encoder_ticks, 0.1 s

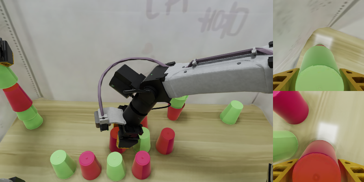R joints 56 112 79 -37 -21 -42, 193 86 70, -12 47 -87, 98 21 -1, 47. L joints 17 83 94 -78 0 1, 299 400 270, 39 12 -91, 28 -96 0, 47. Camera -84 56 544, 70 -6 -71, -6 -100 2
2689,3321,2948,1628,1815,1571,47,2236,2988,3117,1166,2051,2055,47

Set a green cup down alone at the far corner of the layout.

2689,3321,2946,1630,1815,1571,60,2227,2988,3128,1156,2049,2052,37
